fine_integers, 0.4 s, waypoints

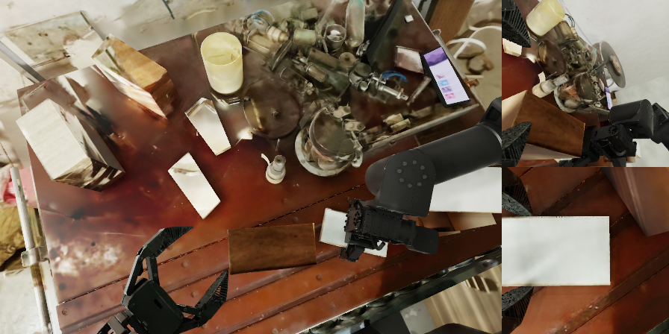R 243 2 -4, -3 -4 -100, -81 59 0, 86. L 331 300 255, 41 -81 -42, -90 -28 -34, 95. Camera 311 242 765, 23 -9 -97, -36 -93 0
24265,219,-356,14065,-27626,400,8645,33124,30014,25529,17501,-16051,14136,9460

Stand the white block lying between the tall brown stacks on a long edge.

25262,981,6295,10819,-27573,-1747,4543,30509,21526,28081,13399,-19609,13703,8073
